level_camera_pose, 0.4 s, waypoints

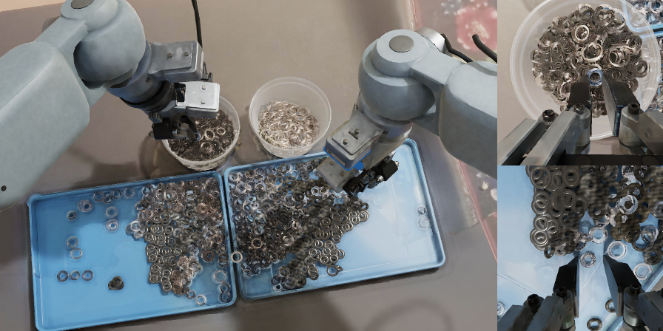R 155 1008 393, -5 100 -5, -69 0 72, 23. L -81 962 453, 27 96 6, -3 7 -100, 12. Camera 1023, 0 92 39, 100 0 0
R539752348495600495431500572023 L480741363527596506497507400012

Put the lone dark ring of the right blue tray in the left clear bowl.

R539753348496600495431500572007 L480741363526596506498507400023
